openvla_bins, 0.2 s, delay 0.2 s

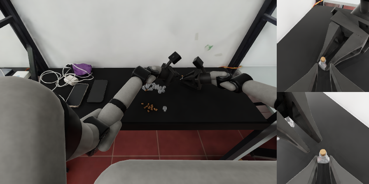R 235 -65 718, -78 1 62, 48 -63 61, 18. L 204 -80 695, 86 7 50, 33 67 -66, 19. Base. Camera 499, 0 -70 -72

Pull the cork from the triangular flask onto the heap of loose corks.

128 128 128 128 128 128 35 133 126 129 128 128 128 51 128 128 128
